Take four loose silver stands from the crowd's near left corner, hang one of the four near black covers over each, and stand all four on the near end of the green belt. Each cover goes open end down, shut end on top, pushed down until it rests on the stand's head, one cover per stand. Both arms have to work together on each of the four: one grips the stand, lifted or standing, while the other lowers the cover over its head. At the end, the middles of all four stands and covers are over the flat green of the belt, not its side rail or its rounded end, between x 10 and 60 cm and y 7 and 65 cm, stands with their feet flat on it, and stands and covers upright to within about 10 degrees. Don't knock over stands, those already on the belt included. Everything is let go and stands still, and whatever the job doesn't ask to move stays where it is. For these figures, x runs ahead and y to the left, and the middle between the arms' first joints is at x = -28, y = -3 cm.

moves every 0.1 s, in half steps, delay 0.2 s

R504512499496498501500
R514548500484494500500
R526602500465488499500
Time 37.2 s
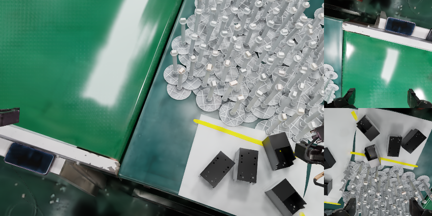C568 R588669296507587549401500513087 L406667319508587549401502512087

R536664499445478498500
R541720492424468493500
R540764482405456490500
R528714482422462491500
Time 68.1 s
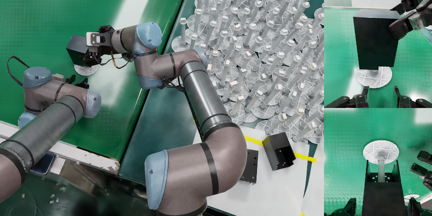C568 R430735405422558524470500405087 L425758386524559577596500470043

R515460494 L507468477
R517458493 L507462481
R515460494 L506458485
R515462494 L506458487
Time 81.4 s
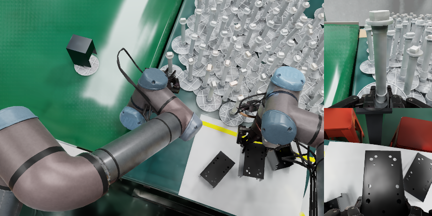C568 R571742311493594466402500518064 L509754391540550577589500454020

R500496502 L502494500
hold
hold
hold
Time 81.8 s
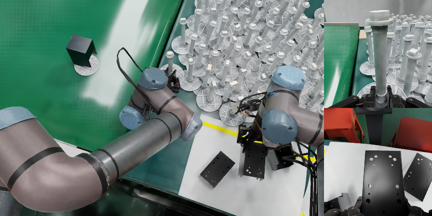C568 R571741311494594466402500518064 L510753391540550577589500454020

hold
L475504506
L405510514498496500490
L307516521498490500490
L201524516498484500490
L239520511498486500490
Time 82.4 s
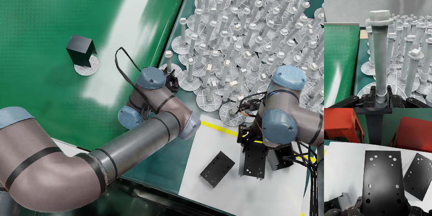C568 R571740311494594466402500518064 L506753392540550577589500454020

L185524486500482500490
L265518480500486500490
L222520454500484500490
L294516458500488500490
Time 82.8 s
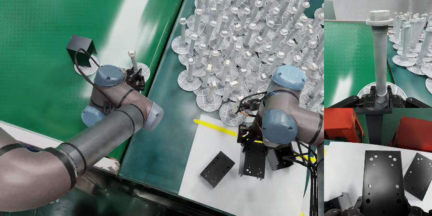C568 R571740311494594467402500518064 L473755394535550579592500460020

L264518434500486500490
L268518419500486500490
L298516421500488502490
L353512437500492502490
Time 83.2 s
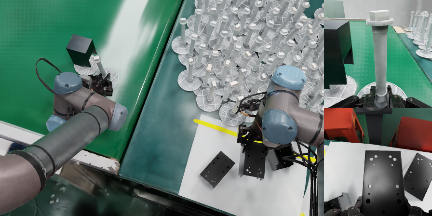C568 R571741311494594466402500518064 L445757389530550581594499466020

L409508459
L452506477
L476504487
L487504494
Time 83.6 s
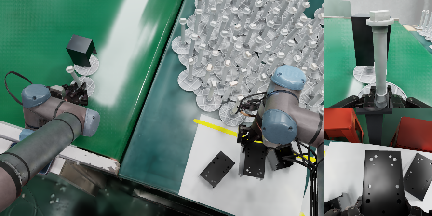C568 R571741311494594466402500518064 L425759381526550582595500469020

L493502497
L496502499
hold
hold
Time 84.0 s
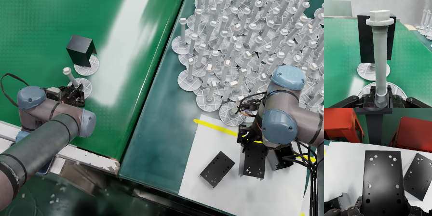C568 R571741311494594466402500518064 L423759380526550582595500470020

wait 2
R481484509509496503490
R435446528532484513490
R376392551562468525490
R321338563590452533490
R344358552577458529490
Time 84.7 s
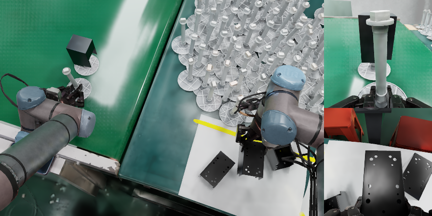C568 R568739312492595470401497516064 L423759380526550582595500470020

R334342541581452528490
R362364527568458522490
R399398515551468515490
R434432508534478509490
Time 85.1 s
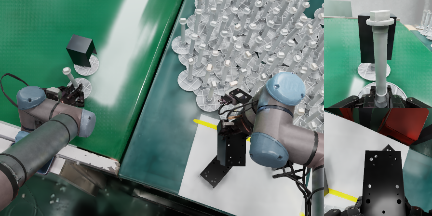C568 R549721319483598501402483495064 L423759380526550582595500470020

R464462503519488505490
R482482501509494503490
R492492501
R496496501
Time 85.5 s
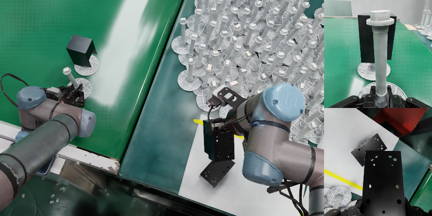C568 R540712321477596515404480481064 L423759380526550582595500470020

hold
hold
R495498509502500500490
R485494533508496501490
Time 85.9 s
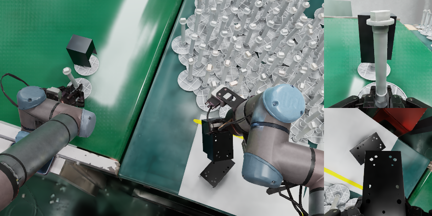C568 R539711321476596516404479480064 L423759380526550582595500470020

R464488572517490504490
R436478617527482508490
R402470660536474513490
R365462694547464517490
R326456718556456520490
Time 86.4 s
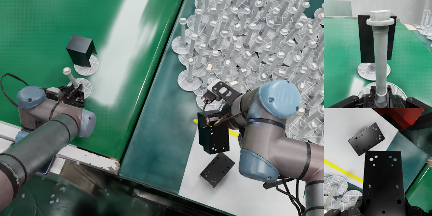C568 R535709328474594521405480475064 L423759380526550582595500470020

R354466671545464516490
R324464674549460519490
R291466671552454523490
R326472633543462518490
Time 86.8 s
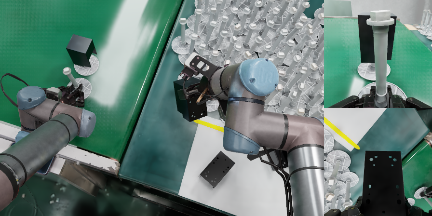C568 R518705351463586535412480456064 L423759380526550582595500470020

R289472632548456521490
R257476619552450525490
R301482588541458520490
R268486575548452523490
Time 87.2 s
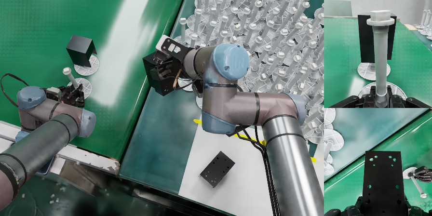C568 R495701369449575543423484438064 L423759380526550582595500470020

R249492553550448525490
R299496536539458520490
R282502516542454522490
R279510496542452522490
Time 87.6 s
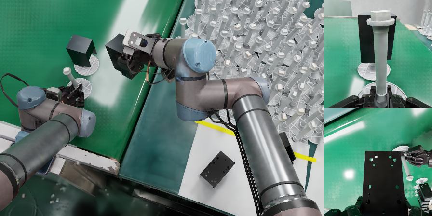C568 R467698380434560545439491422064 L423759380526550582595500470020

R274516479542452524490
R287520465540452522490
R318522458533460519490
R365520461524470515490
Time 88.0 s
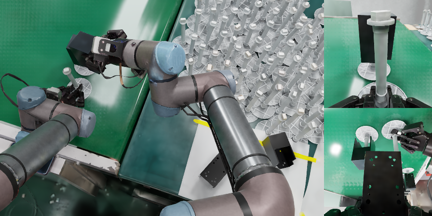C568 R440699380420546540456501410064 L423759380526550582595500470020

R413516472516480510490
R451512483509488507490
R475508494505494503490
R490506498
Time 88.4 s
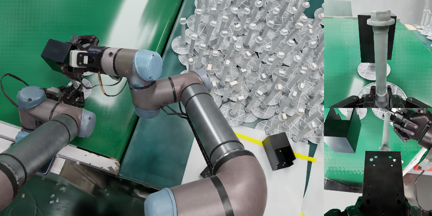C568 R422700376412536533468509406064 L423759380526550582595500470020

R496504501
R498504502
hold
hold
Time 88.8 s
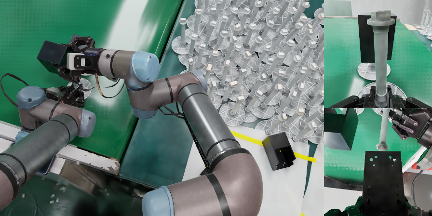C568 R420701375411534532470510405064 L423759380526550582595500470020

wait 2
R500504500 L500502500
R500506500 L500504500
R500516502 L500510500
R500522502 L500514500
R500532502 L500520498
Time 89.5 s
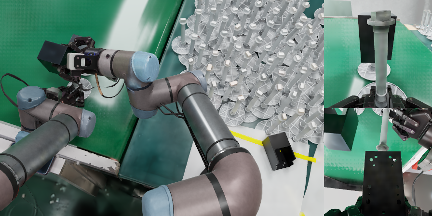C568 R420702375411534532470510405064 L423759380526550582595500470020

R500538502 L500522498
R502542502 L500520498
R503544504 L500518498
R503544504 L500516500
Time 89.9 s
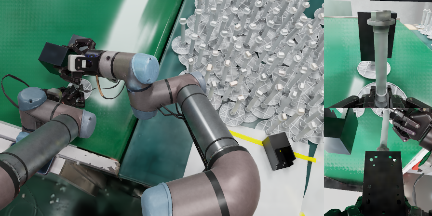C568 R420705376411534532470510405064 L423761380526550582595500470020

R503546506 L500514500
R505546505 L500512500
R505546505 L500510500
R505546505 L500508498
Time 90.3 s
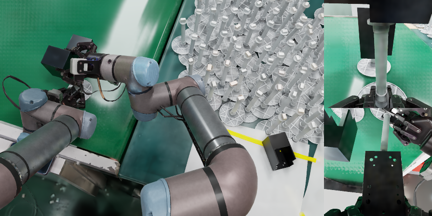C568 R420710376411534532470510405064 L423762380526550582595500470020

R505546505 L500506498
R505546503 L500506498
R505546503 L500506498
R505546503 L500504498
